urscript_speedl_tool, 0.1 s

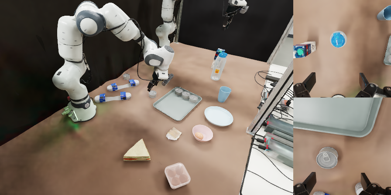R 43 690 952, -27 95 18, -56 -1 -83, 88. L 616 357 1284, -8 100 2, -60 -3 -80, 87. Camera 801, 0 64 77, 100 0 0

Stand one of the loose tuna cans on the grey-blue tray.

speedl(in_tool([-0.001, -0.025, 0.045, 0.00, 0.00, 0.00]), a=5) # right
rq_move(0) # right
speedl(in_tool([0.000, 0.000, 0.000, 0.00, 0.00, 0.00]), a=5) # left
rq_move(2) # left
